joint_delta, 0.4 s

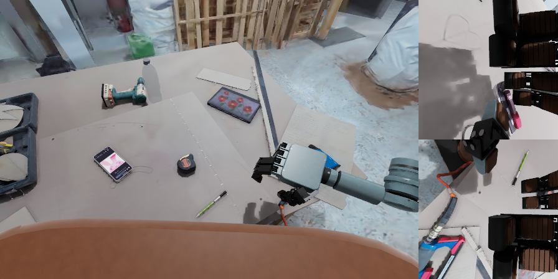R joints 151 -34 -5 103 -144 -21 17, 325 -198 143, 2 -2 -100, -77 -64 0, 58, tips -74 -68 112, -85 -135 118, -63 -149 116, -14 -81 61, 5 -92 52. L joints -71 -56 -154 -107 -59 -111 102, 169 279 38, 11 16 -98, 96 22 15, 13, tips -67 83 98, -72 116 108, -42 105 95, -12 82 61, 8 92 53. Torso joints 229. Base. Camera 60 -2 687, 61 -1 -79, 3 -100 3

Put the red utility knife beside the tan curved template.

R500500500500500500500502t500500500i500500500m500501500r500500501l500500501 L468468526568441453461497t500500500i500499500m500500500r500500500l500500500 B500500500
